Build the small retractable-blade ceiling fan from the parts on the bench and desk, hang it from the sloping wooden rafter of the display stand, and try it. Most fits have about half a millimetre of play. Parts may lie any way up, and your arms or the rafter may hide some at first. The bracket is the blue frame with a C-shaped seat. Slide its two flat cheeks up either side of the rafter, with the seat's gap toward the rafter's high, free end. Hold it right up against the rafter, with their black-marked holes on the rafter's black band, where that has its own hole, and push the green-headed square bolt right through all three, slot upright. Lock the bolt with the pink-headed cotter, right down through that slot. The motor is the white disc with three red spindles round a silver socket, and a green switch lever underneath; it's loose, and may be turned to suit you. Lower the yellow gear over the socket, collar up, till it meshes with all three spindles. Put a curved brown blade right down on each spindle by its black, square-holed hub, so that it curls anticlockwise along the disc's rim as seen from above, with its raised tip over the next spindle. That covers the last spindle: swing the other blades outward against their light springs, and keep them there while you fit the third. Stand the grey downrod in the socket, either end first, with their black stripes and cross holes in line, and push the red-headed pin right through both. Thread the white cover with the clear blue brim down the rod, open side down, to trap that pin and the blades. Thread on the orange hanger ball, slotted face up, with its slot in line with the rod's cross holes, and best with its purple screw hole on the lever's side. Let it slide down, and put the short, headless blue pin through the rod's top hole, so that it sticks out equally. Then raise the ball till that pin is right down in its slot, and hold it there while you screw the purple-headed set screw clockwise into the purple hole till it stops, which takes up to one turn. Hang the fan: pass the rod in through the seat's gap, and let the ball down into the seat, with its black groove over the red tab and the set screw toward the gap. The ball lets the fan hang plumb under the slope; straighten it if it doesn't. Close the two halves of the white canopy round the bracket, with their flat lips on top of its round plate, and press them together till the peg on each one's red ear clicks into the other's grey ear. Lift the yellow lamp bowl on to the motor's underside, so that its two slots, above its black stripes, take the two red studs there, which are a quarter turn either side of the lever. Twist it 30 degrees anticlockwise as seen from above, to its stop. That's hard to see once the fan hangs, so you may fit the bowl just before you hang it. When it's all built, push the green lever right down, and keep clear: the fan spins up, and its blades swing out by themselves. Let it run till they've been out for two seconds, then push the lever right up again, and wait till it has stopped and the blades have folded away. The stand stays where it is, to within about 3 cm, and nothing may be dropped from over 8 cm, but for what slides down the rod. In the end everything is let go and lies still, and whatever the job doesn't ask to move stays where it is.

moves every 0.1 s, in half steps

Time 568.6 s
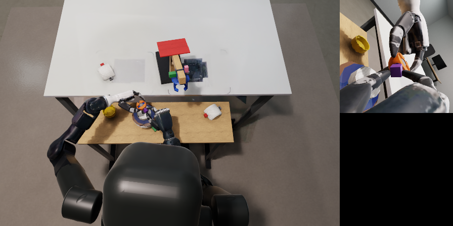C568 R472748355422518561523419553016e536760266 L466746361580552471535497594046e389730300

R500500500491500511490e502500502 L504500496
R500500500491500511490e504500502 L504500496
R500500500492500508490 L502500496
R500498500493500510490 L502498496
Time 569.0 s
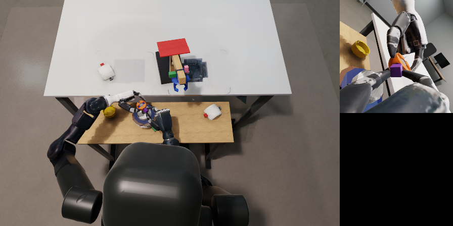C568 R472748355421515559529424558016e535760266 L466746361580552471535497594046e389730300

R498500500493500510490 L502500496
R498500500491500511490 L502500496
R498500498491502511490 L502500496
R496502496491506511490e494500496 L502500496
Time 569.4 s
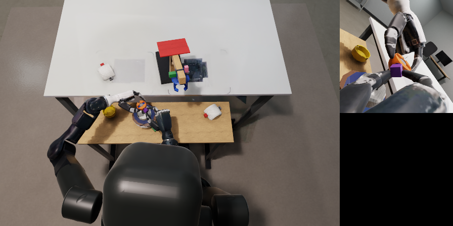C568 R472748355421513560535430562016e534761264 L466746361580552471535497594046e389730300

R496502496491508511490e496500496 L502498496
R496500498492506508490 L502500496
R498502498492502508490 L502500496
R498502498490498509490 L502498496
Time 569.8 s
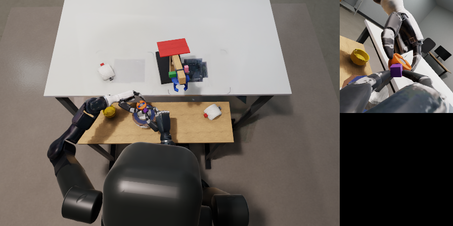C568 R472748355422511561542436565016e533761264 L466746361580552471535497593046e389730300

R498502498491498511490 L502500496
R498504498491498511490 L502500496
R498502498491498511490e508500506 L502498496
R498504498490496509490e513500509 L502500496
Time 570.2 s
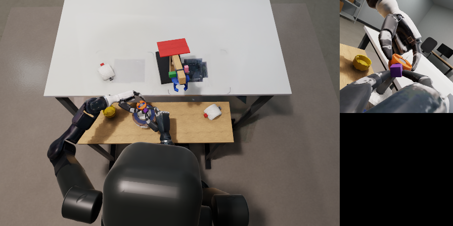C568 R472748355420509560546445569016e532761263 L466746361580552471536497593046e389730300

hold
hold
hold
hold
R498500502496498506490
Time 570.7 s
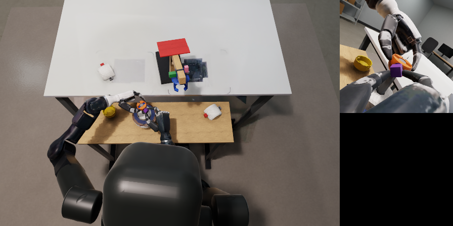C568 R472748355420508559547446570016e533761263 L466746361580552471536497593046e389730300

R498498502491498513490
R494496500489498515490
R494496498487500515490
R494500498485500515490 L502500496
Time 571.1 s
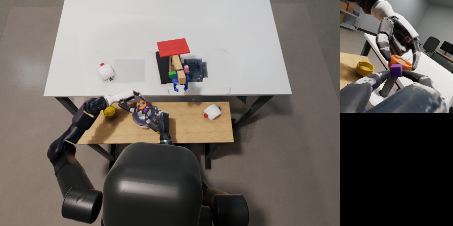C568 R472748355419505558551457574016e531761262 L466746361580552471535497593046e389730300

R496502496485500517490e496500496 L502500496
R496502498483502521490e494500496 L502500496
R500502500481502521490 L502500496
R498500498479502525490
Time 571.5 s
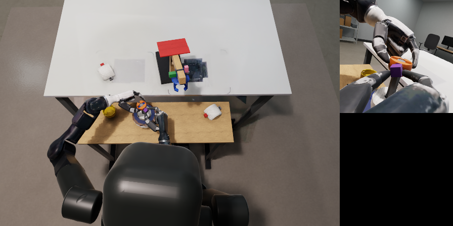C568 R472748355419500559557475578016e529761261 L466746361580552471535497593046e389730300

R496502498477502525490 L502500496
R496502496475500527490 L502500496
R494502494477500527490e488498493 L502500496
R496500496477502525490e494498498 L502500496
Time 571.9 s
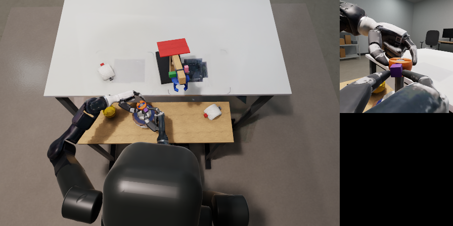C568 R472749354420494560560500580016e525760258 L466746361580552471536497593046e389730300

R498498500479500521490 L502500496
R498498500479500523490
R496500498479500525490
R496500498487500517490e498498502
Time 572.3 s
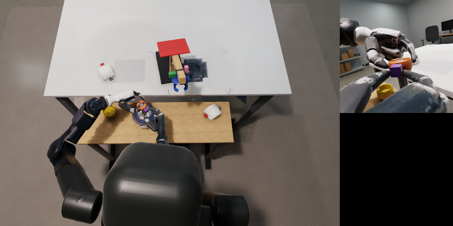C568 R472748355422490562559521578016e522760257 L466746361580552471536497593046e389730300

R496500498496500506490e508500508
hold
hold
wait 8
R498500500494498496490
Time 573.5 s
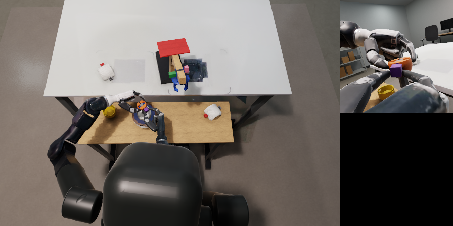C568 R472749354422491562559522578016e523760258 L466746361580552471536497593046e389730300

R498500500488496493490
R496496498488498503490
R496496500490498507490
R498500500487500513490e532500536
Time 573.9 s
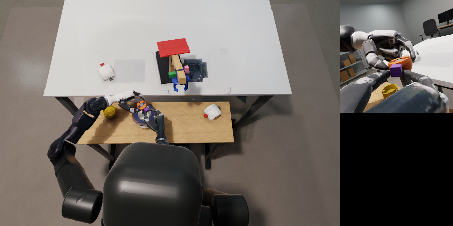C568 R471748354423493563558534574016e526760262 L466746361580552471536497593046e389730300

R498498500489498513490
R498498500489500515490
R498500500485500517490e507498516
R496498498483502519490e505496518
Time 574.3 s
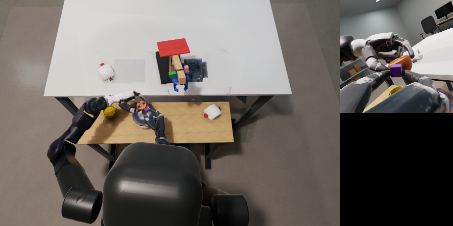C568 R471748354424490565553548570016e528759265 L466746361580552471536497593046e389730300

R496496502483502519490
R496496500491500513490
R496496500
R496498498
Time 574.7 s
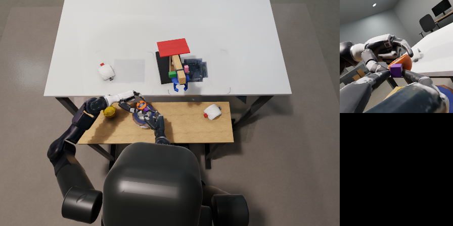C568 R471748354425489566550556566016e527759266 L466746361580552471536497593046e389730300

R496498498
hold
R496498498
R496498498
hold
R496498500
R496498498
R496498498
R496498498
R496498498
R496500498494500506490
R496500496489500513490
R496500496487502515490
R498500498487502515490e509498516
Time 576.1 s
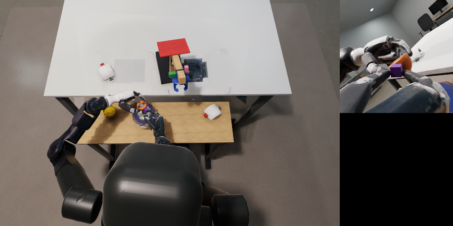C568 R471748354427488568546565561016e527759267 L466746361580552471536497593046e389730300

R496500498491500511490e511498515
hold
hold
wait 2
R498500500494500506490
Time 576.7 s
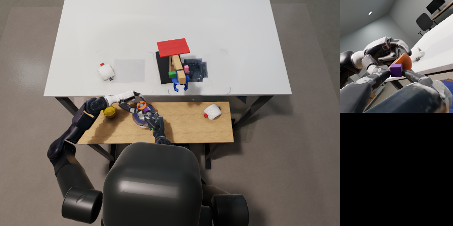C568 R471748354428487568543569558016e528759268 L466746361580552471536497593046e389730300

R498500500489500513490
R496498498487502517490e505496516
R494496498487502517490e509496520
R496496502494500508490
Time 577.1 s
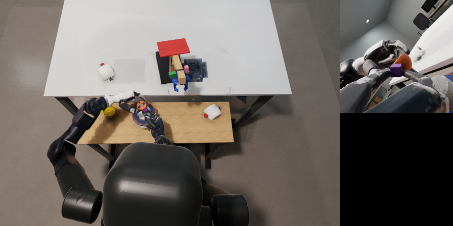C568 R471748354431486571536578551016e528758270 L466746361580552470536497593046e389730300

R498496502
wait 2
R496498500
hold
R498498500
hold
R496498500
R496498500
hold
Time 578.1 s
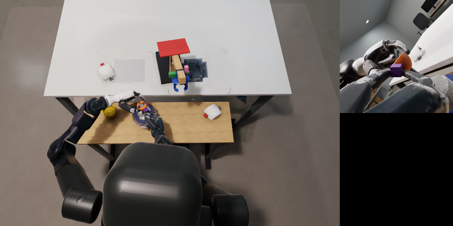C568 R471748354431486571536578551016e528758270 L466746361580552470536497593046e389730300

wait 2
R498498500496500506490
R498500500491500511490
R496500498487500515490e494498500
R496502496485500515490e484498493
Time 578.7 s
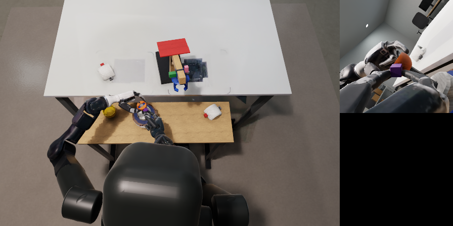C568 R471748354432485572530584545016e527758270 L466746361580552471536497593046e389730300

R498500496490500509490
R496502496
R498502496
hold
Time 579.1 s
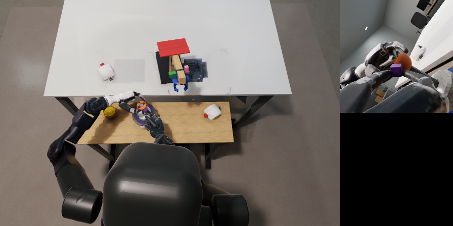C568 R471748354433486573528586543016e525758269 L466746361580552470536497593046e389730300

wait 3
R498502500496500506490
R496502502493498514490
R498500502489498521490e517500513
R500498502489498521490e523500517
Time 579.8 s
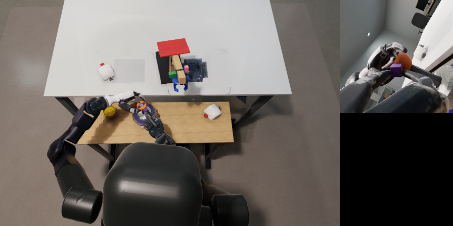C568 R471748354434482573517591537016e526758269 L466746361580552470536497593046e389730300

R502498502496498508490
hold
hold
hold
hold
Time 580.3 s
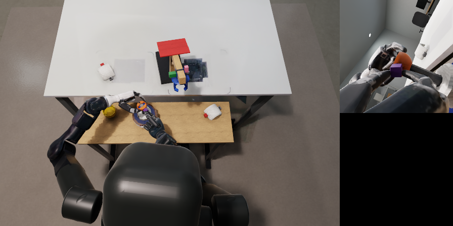C568 R471748354434482573515592537016e527758270 L466746361580552470536497593046e389730300

hold
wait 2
R498498502494500506490
R498498502491500515490
R498498500489500519490e506500506
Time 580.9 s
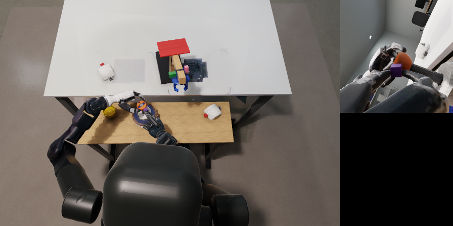C568 R471748354435481574509594533016e526758270 L466746361580552471536497593046e389730300

R498498498489500519490e517500511
R500498500494498508490
hold
Re506500506
